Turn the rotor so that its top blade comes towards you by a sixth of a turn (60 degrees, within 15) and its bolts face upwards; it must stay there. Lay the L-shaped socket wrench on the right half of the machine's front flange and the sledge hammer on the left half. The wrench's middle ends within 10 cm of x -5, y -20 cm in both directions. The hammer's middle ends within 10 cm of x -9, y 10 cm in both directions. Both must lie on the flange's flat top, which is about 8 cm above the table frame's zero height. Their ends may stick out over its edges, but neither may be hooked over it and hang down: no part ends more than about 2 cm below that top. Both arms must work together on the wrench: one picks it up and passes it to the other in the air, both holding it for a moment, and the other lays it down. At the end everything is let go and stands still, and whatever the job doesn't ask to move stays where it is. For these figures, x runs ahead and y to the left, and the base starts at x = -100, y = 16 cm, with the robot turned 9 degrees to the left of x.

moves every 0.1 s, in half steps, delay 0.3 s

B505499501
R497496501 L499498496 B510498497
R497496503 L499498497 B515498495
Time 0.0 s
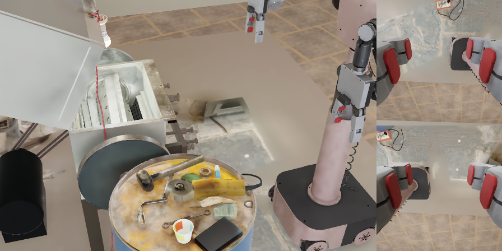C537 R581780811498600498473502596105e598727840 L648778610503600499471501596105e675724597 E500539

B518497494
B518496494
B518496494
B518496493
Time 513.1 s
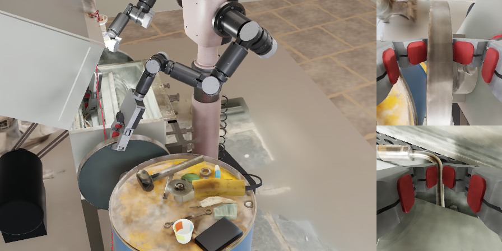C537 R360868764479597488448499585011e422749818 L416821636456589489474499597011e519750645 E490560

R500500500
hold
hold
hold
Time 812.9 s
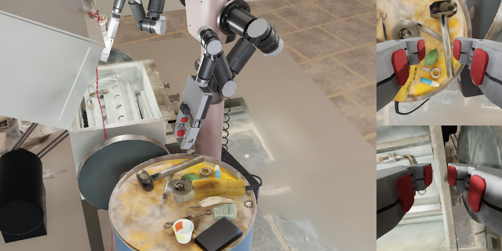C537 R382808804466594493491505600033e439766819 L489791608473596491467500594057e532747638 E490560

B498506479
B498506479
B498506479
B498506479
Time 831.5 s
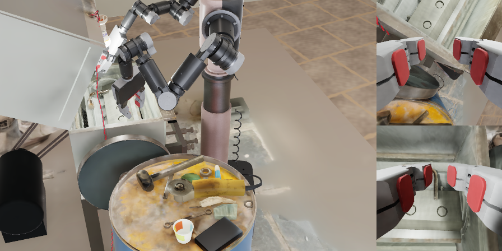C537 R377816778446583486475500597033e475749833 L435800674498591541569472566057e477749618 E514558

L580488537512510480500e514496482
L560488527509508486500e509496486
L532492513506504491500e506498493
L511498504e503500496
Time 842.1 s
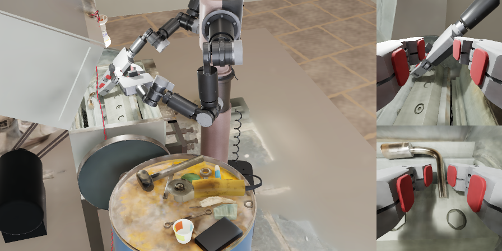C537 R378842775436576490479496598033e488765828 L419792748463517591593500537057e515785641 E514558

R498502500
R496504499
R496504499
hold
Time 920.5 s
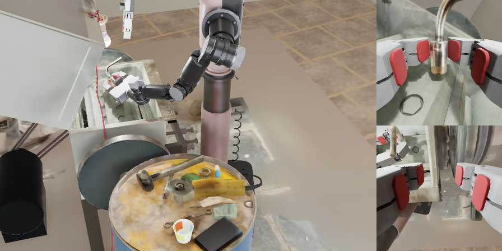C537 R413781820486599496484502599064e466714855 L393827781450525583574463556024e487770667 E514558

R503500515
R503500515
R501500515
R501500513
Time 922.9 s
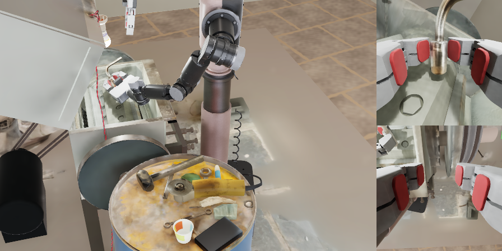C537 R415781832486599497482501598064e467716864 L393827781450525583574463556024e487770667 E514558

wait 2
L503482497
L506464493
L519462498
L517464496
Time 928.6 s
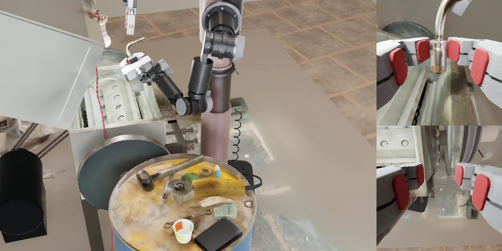C537 R416781832486599496482501598064e468714866 L423793773473529592589470536024e494769636 E514558

hold
hold
hold
B498496500
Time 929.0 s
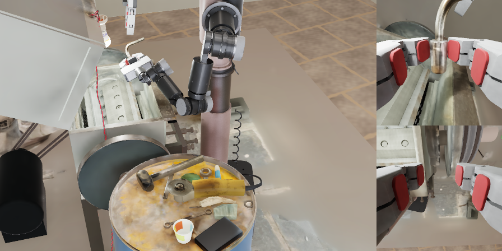C537 R416781832486599496482501598064e468714866 L422793773472529591588471537024e494769637 E514558

B496492500
B493488500
B492485500
B491484500
B491484500
B494483498
B498483495
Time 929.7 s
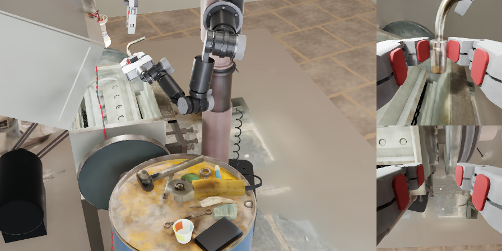C537 R417781835486599496482501598064e469714868 L424793775472529591588471537024e496769639 E514558

B502482494
B504482493
B504482492
B504482492
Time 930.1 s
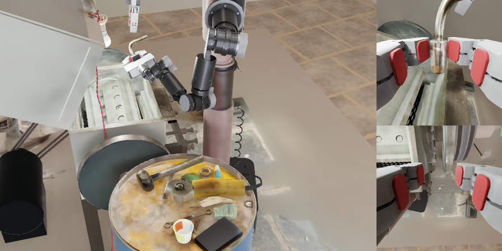C537 R419781839486599496482501598064e471714872 L426793779472529591588471536024e498769643 E514558

B504482492
B504482492
B504482493
B504482493
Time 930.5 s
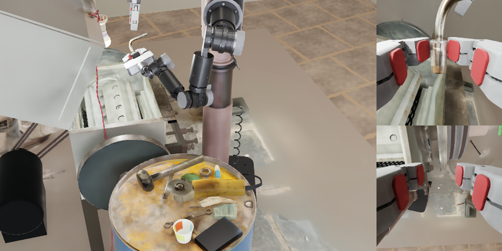C537 R420781845486599497484501599064e472714878 L425793786473529592589471535024e495769648 E514558

B504482492
B505482492
B505482492
B505482492
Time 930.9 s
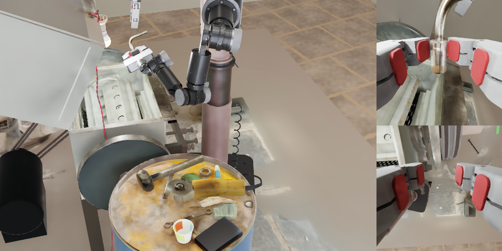C537 R420781852486599497485501599064e473714884 L425793793475529592589471534024e492769654 E514558

B504483492
B504483492
B504483493
B504482492
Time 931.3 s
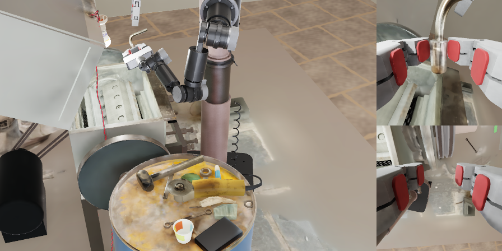C537 R420781859486599497487501599064e474714890 L424793799476529593590471532024e489769659 E514558

B503487494
B502491497
hold
hold
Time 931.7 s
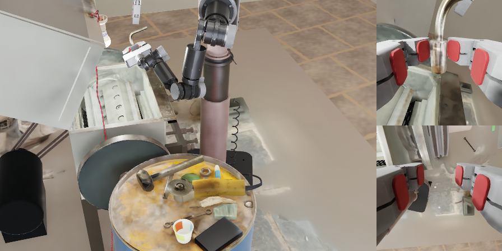C537 R421781865486599497488501599064e475714895 L424793805478529593590471531024e487769664 E514558

hold
hold
hold
L500500502e498498500
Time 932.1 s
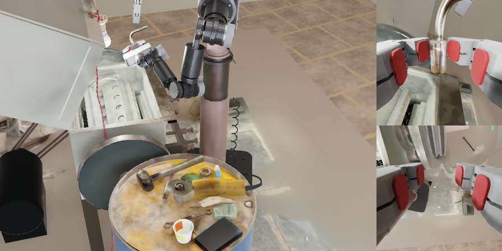C537 R421781867486599497489501599064e475714897 L424793807478529593591471530024e486769666 E514558

L503504505497504506500e493496505
L507508509492510513500e488494510
L510510514488512516500e483492518
L512510518485516520500e479490521
L515512520484522526500e474486527
L517514521481524532500e472484528
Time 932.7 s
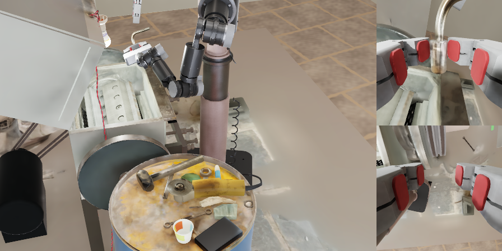C537 R421781867486599497489501599064e475714897 L425796809481532593594477527024e485768668 E514558

L520516519481528536500e471480532
L524516518478532537500e469476536
L526516514477534537500e466472540
L527512510478540541500e466468542
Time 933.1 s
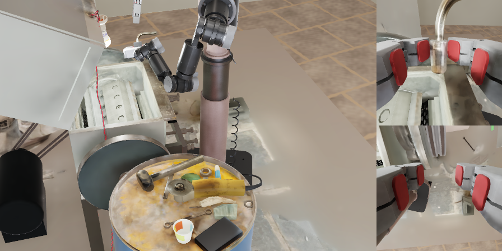C537 R421781867486599497489501599064e475714897 L429799812489542590599502511024e479765674 E514558

L525512506478542543500e465464544
L526510500478544543500e467460544
L527508492476548541500e467456546
L522504485476548541500e469452546
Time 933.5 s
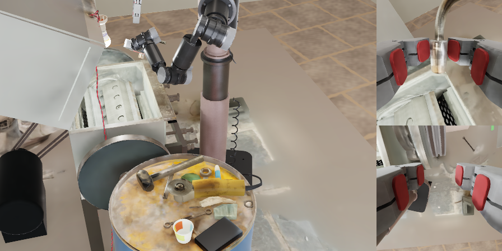C537 R421781867486599497489501599064e475714897 L435804814500556583593532479024e472759683 E514558

L521502481478550539500e474454541
L520502473478550537500e478452541
L517496468479550535500e482454538
L513496465479550533500e484452538
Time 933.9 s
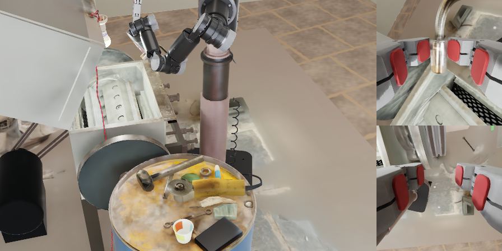C537 R421781867486599497489501599064e475714897 L442806811509571570563550441024e466750692 E514558

L509490465482546530500e487454533
L508488461482542526500e492458529
L505488462483540522500e494460527
L503488464485536518500e496464526
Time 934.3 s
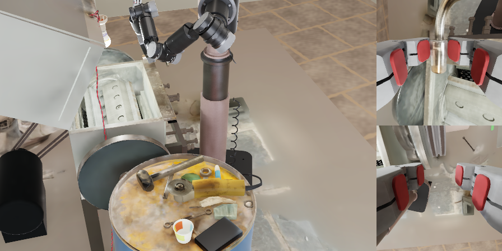C537 R421781867486599497489501599064e475714897 L445806805512583555526551418024e462741700 E514558

L501488468488528516500e497470520
L499490476490522513500e498474516
L501492482491518509500e500478514
L499494490495510503500e501486510
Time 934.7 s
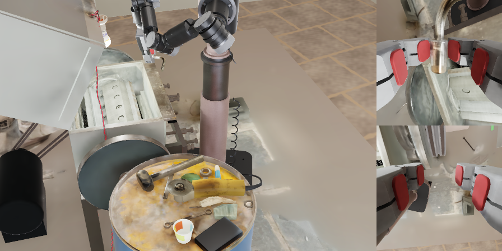C537 R421781867486599497489501599064e475714897 L447804795512592538487540409024e460732706 E514558

L498496498e500496502
hold
hold
hold
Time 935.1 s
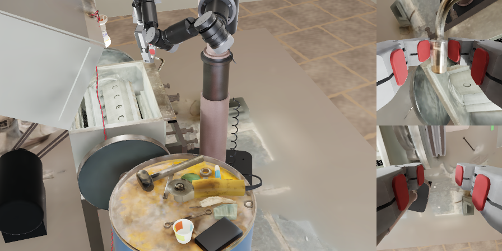C537 R421781867486599497489501599064e475714897 L447803792511594533475535410024e460729709 E514558

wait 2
L500502500
L500504500
L500504500
L500504500
L500504500
L500504500
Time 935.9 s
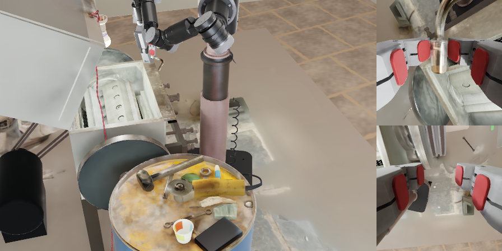C537 R421781867486599497489501599064e475714897 L447803792511594533475534410024e460729709 E514558

L500504500
L500504500
L500504500
L500504500
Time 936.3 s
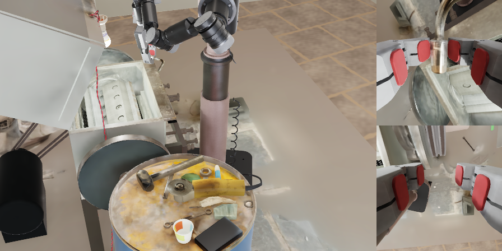C537 R421781867486599497489501599064e475714897 L447804792511594533475535410024e460729709 E514558

L500504500
L500504500
L500504500
L500504500
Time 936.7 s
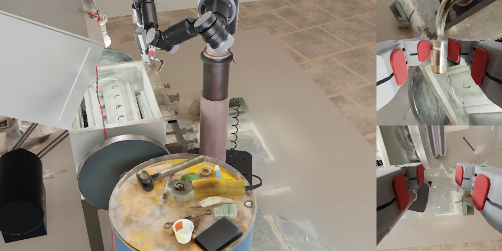C537 R421781867486599497489501599064e475714897 L447805792511594533475535410024e461730709 E514558

L500504500
L498504500
L498504500
L500504498e507510505
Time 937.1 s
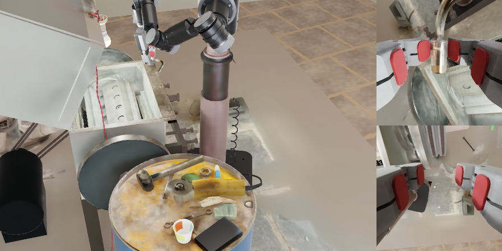C537 R421781867486599497489501599064e475714897 L447805792511594533475535410024e461730708 E514558

L500504498e507510505
L504504503
L502504502
L500504502
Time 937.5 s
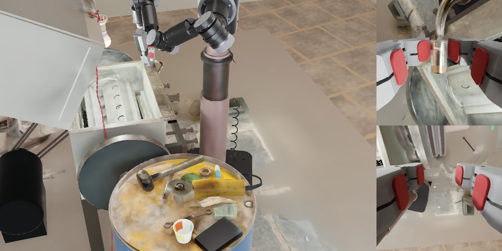C537 R421781867486599497489501599064e475714897 L446807791511594532475534409024e461731709 E514558

L500504500
L500504500
L500504500
hold
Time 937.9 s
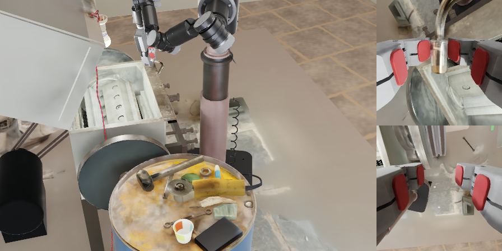C537 R421781867486599497489501599064e475714897 L447807792511594533475535410024e462732709 E514558

L500502500
L500504500
L500504500
L500504500
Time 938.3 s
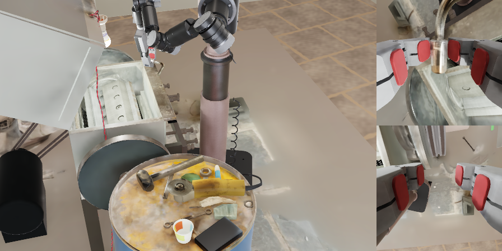C537 R421781867486599497489501599064e475714897 L447808792511594533475535410024e462733709 E514558

L500504500
L500504500
L500504500
L500504500
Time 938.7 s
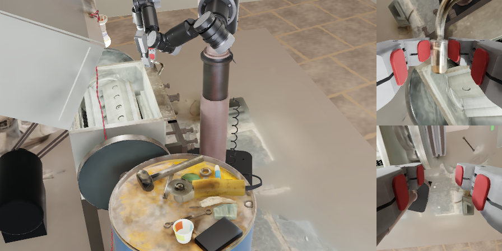C537 R421781867486599497489501599064e475714897 L447809792511594533475535410024e462733709 E514558

L500504500
L500506500
L500506500
hold
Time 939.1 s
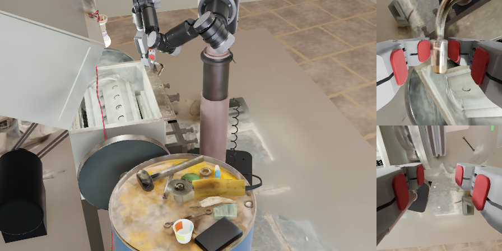C537 R421781867486599497489501599064e475714897 L447810792511594533475535410024e462734709 E514558

L500502500
L500504500
L500504500
L500504500
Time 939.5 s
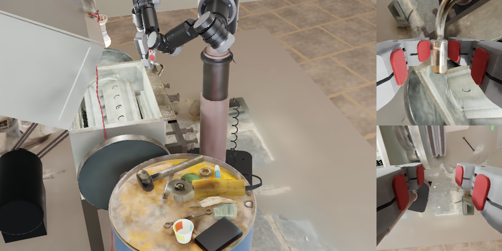C537 R421781867486599497489501599064e475714897 L447811792511594533475535410024e462734709 E514558

L500504500
L500504500
L500504500e507510505
L500504498e507510505
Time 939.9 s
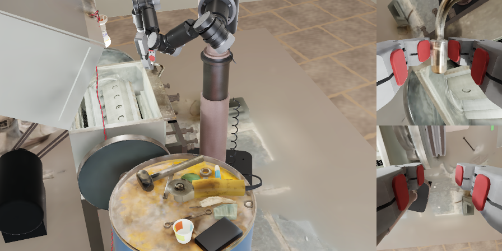C537 R421781867486599497489501599064e475714897 L447812792511594533475535410024e462735709 E514558

L502504500
L502504502
L500504502
L500504500
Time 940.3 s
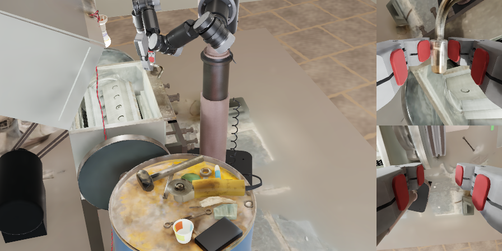C537 R421781867486599497489501599064e475714897 L446813791511594532475534409024e463736709 E514558

L502504500
L500504500
L500504500
L500504500
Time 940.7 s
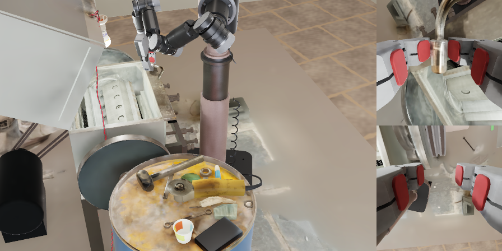C537 R421781867486599497489501599064e475714897 L447814792511594533475534409024e463736709 E514558

hold
L500502500
L500504500
hold
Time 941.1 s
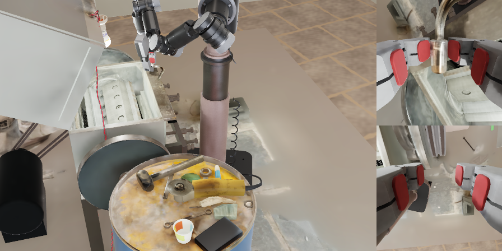C537 R421781867486599497489501599064e475714897 L447815792511594533475535410024e464737709 E514558

L500504498
L500504500
L500504500
L500504500
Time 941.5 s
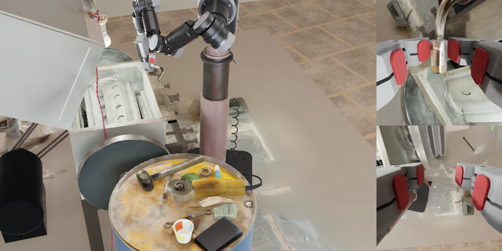C537 R421781867486599497489501599064e475714897 L447816792511594533475535410024e464737709 E514558

L500504500
hold
L500504500
L500504500
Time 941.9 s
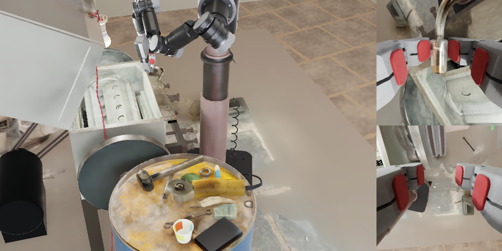C537 R421781867486599497489501599064e475714897 L447816792511594533475535410024e464738709 E514558

L500504500
L500504500
L500500500
L500500500
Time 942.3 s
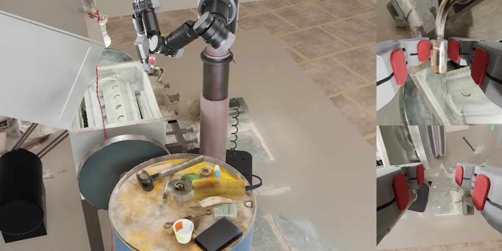C537 R421781867486599497489501599064e475714897 L447817792511594533475535410024e464738709 E514558

hold
L500498498
L502496498
hold
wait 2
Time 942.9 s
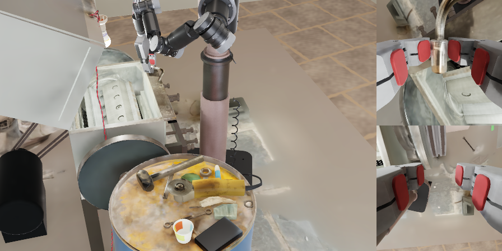C537 R421781867486599497489501599064e475714897 L447817792511594533475535410024e464738708 E514558

hold
L500498500500500500506
L500498498500500500506
L500494498500500500506
L498492498500500500507
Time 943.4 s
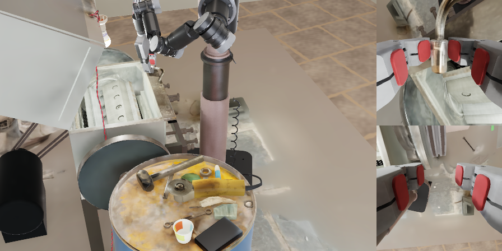C537 R421781867486599497489501599064e475714897 L447817792511594533475535410025e464738708 E514558

L498492498500500500510
L499492496500500500510
L499490496500500500511
L498488498500500500508
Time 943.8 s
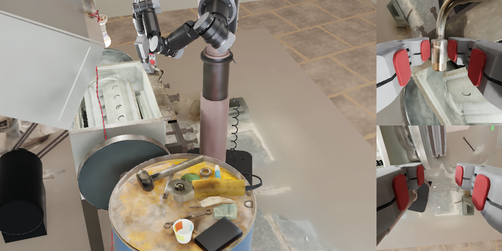C537 R421781867486599497489501599064e475714897 L447816792511594533475535410036e464738708 E514558

L498490498500500500507
L498490498500500500507
L499476492
L496464487
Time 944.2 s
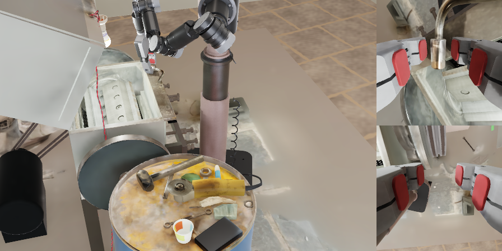C537 R421781867486599497489501599064e475714897 L447815791511594533475535410053e464737708 E514558

L492454485
L492446483
L494454487
L494464489
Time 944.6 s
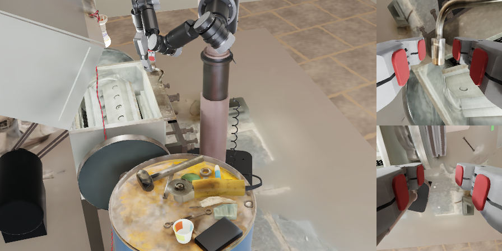C537 R421781867486599497489501599064e475714897 L446810789511594533475535410056e463736707 E514558

L497480493
L500494498
L500498500
hold
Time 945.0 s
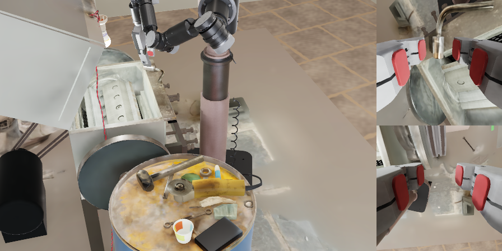C537 R421781867486599497489501599064e475714897 L445800786511594533475535410055e460731706 E514558

hold
B498504499
B495508499
B493512499
B492515499
B491516499
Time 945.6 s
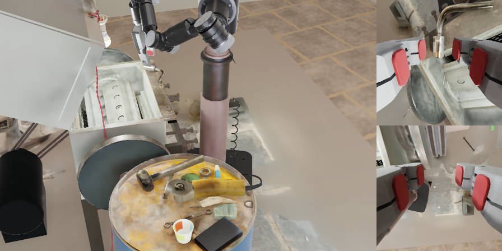C537 R421781867486599497489501599064e475714896 L445800786511594533475535410055e460731706 E514558

B492517499
B491517499
B491517499
B491517499
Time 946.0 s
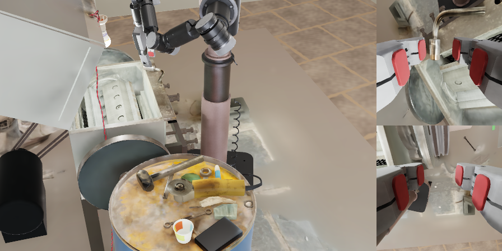C537 R422781864486599497489501599064e476714893 L446800782511594533475535410055e461731703 E514558

B491516499
B492516499
B492516499
B492516499
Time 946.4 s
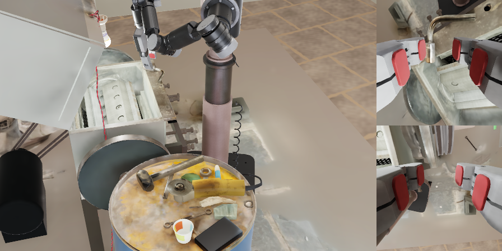C537 R424781859486599497489501599064e479714888 L448800777511594533474535410055e463731698 E514558

B491517499
B491517499
B491517499
B491516499
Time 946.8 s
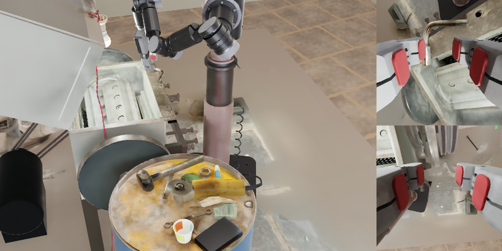C537 R426781854486599497489501599064e480714884 L450800773511594533474535410055e464731693 E514558

B492516498
B492516498
B492516499
B491516499
